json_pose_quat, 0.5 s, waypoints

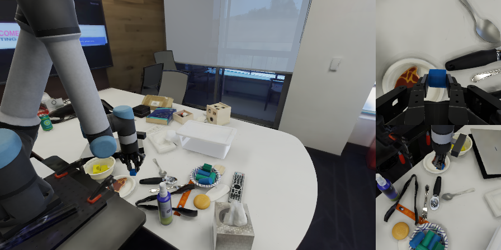R 368 -54 94, -1 0 -100, 30 -95 -1, 28. Camera -66 -618 658, 76 46 -46, 51 -86 -1
{"arm": {"position": [0.368, -0.054, 0.094], "rotation": [0.002, -0.989, -0.150, 0.003], "gripper": 0.028}}

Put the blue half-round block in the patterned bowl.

{"arm": {"position": [0.491, -0.208, 0.088], "rotation": [0.003, -0.993, -0.121, 0.002], "gripper": 0.000}}
